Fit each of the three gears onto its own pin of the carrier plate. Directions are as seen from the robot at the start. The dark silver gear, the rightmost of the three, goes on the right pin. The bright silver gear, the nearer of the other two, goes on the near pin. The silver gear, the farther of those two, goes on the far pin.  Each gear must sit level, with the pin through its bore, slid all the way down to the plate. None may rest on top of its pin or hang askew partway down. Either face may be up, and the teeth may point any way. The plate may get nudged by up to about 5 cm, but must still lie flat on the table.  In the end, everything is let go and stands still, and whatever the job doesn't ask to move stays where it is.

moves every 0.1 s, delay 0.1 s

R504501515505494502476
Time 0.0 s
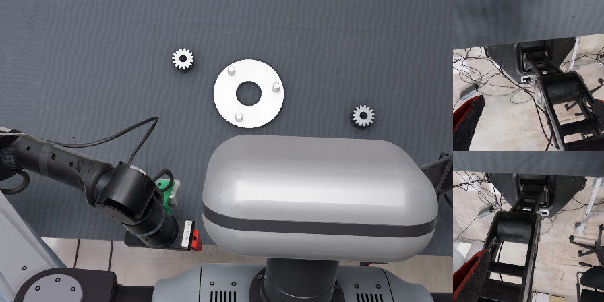C581 R555752238481589459598518494085 L484751246521593470597477494086

R508502529509487503476
R507501524507493501487
R507501524507493501500
R508501529509487503500
R507501524507493502500
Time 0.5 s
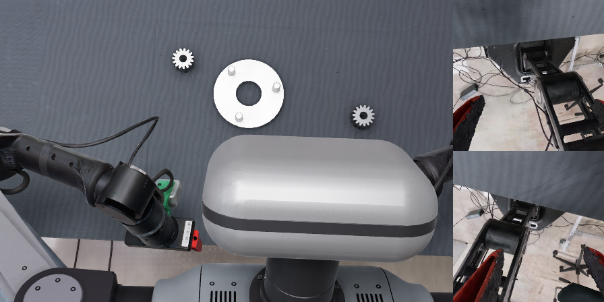C581 R558754251483594469595523519062 L484751246521593470597477494086

R507501524506493502500
R509501530509487503500
R507500524507493501500
R507500523507493501500
R508502531510488503500
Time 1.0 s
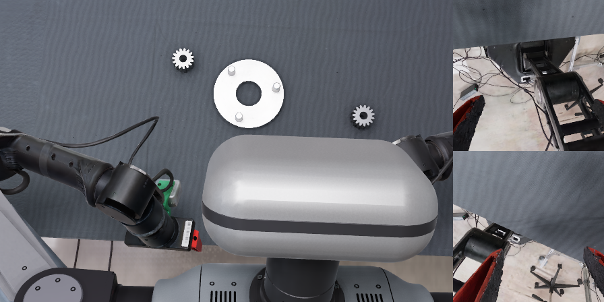C581 R561754261484596477589524538062 L484751246520593470597477494086

R506501524507494502500
R507501524507494502500
R508501531509487504500
R508500524507493502500
R508500524507494501500
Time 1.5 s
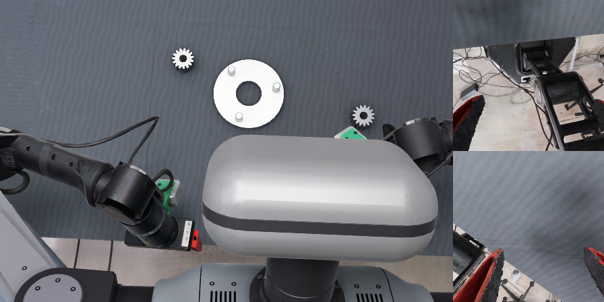C581 R565755275482598488580522556062 L484751246520593470597477494086

R508501530509488503500
R507500524507493502500
R508500524507494502500
R507501531510488504500
R508501524507494501500
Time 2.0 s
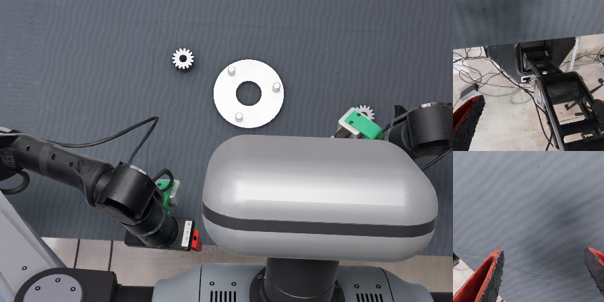C581 R568756288477597498564517575062 L484751246520593470597477494086

R509500523506494501500
R508500530509487503500
R508500524507493502500
R508501521506495502500
R505502522507491503500
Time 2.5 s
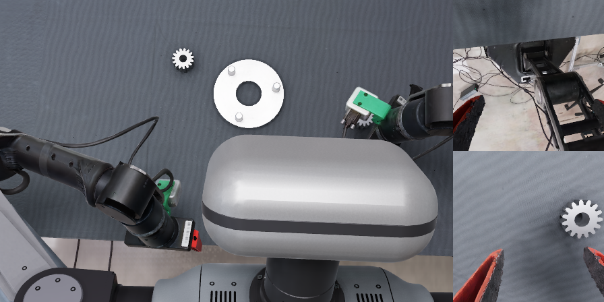C581 R571757298473596505551510586062 L484751246520593470597477494086

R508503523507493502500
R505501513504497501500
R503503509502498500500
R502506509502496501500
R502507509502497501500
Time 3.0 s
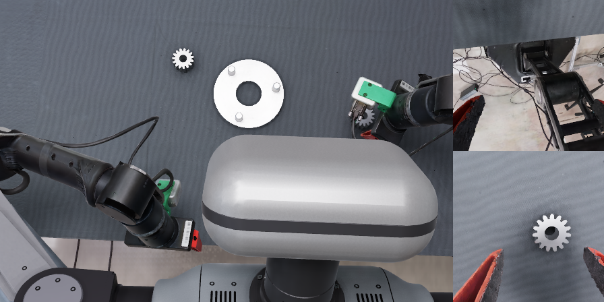C581 R573759307470595510542503591062 L484751246520593470597477494086

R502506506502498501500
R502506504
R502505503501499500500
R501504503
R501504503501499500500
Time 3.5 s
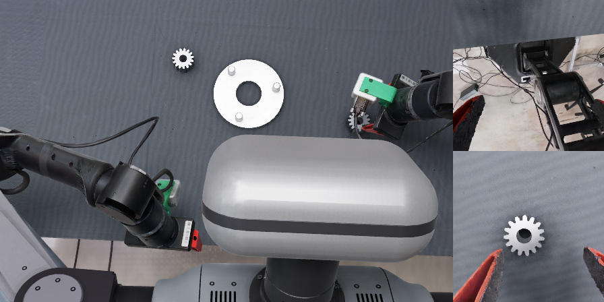C581 R574761309469594512539501592062 L484751246520593470597477494086

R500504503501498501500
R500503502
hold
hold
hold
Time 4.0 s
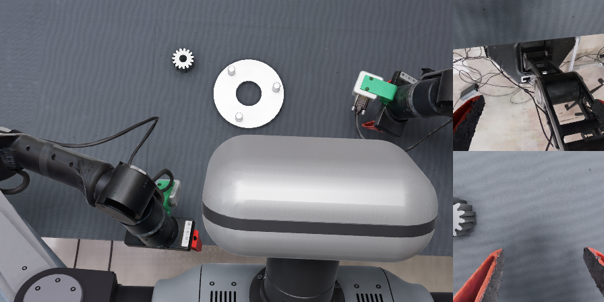C581 R574762311468594513538500593062 L484751246520593470597477494086

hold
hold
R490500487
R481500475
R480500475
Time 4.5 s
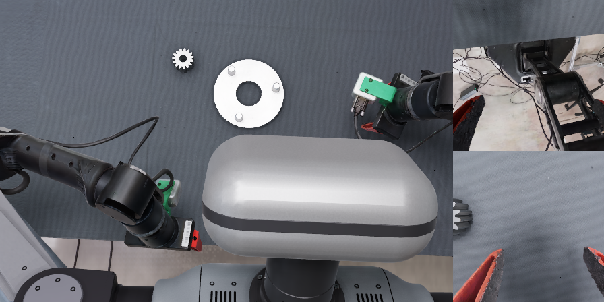C581 R572763307469594514540500592062 L484751246520593470597477494086

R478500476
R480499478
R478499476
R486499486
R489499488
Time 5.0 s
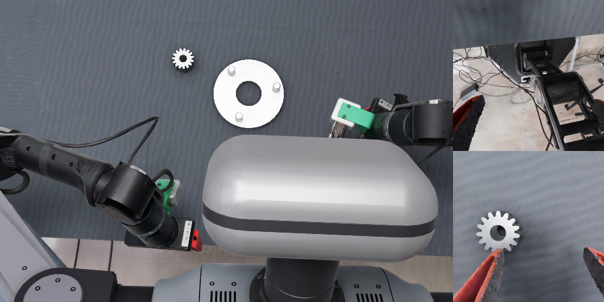C581 R564763297468594512538501592062 L484751246520593470597477494086

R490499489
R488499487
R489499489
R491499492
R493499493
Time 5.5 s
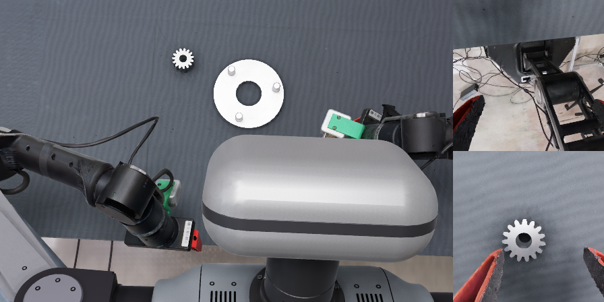C581 R560763293468594513538500592062 L484751246520593470597477494086

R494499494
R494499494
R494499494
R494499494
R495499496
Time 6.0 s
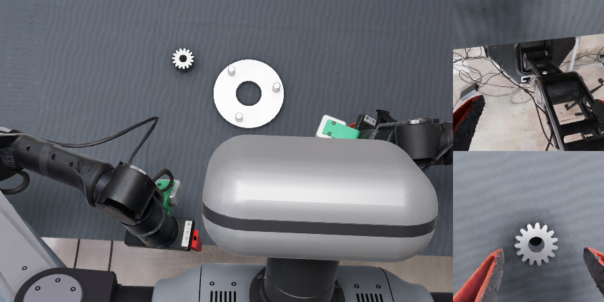C581 R558763291469594513538500592062 L484751246520593470597477494086

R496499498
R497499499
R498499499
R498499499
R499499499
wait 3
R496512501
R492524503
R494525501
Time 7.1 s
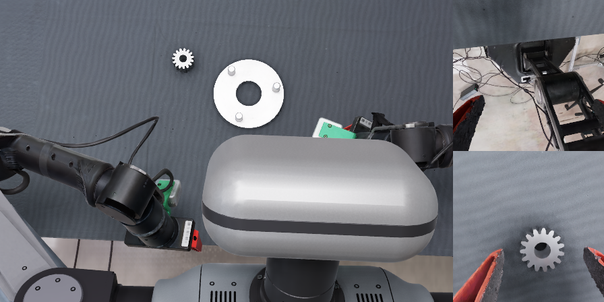C581 R556767291469594513538500593062 L484751246520593470597477494086

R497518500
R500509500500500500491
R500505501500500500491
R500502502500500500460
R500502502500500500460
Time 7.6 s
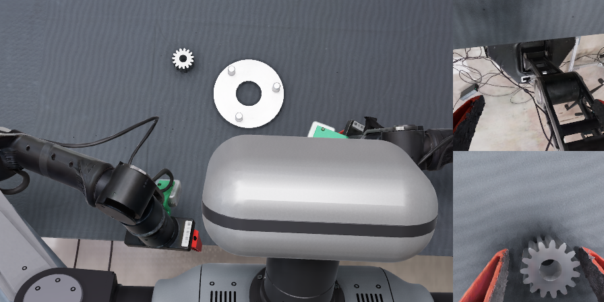C581 R556772291469594513538500593042 L484751246520593470597477494086

R500501501500500500460
R500501501500500500460
R500501500500500500460
R500488500
R500474500
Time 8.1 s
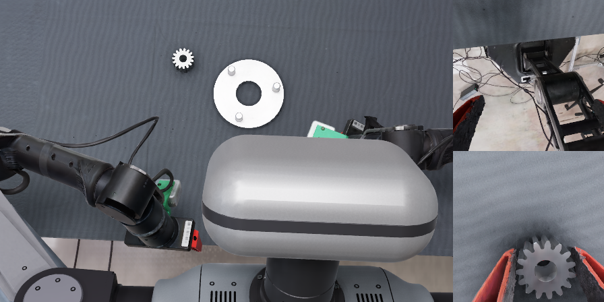C581 R556771291469594512538500592042 L484751246520593470597477494086

R494459511
R489452523
R485465533503499501490
R481480534
R481490535
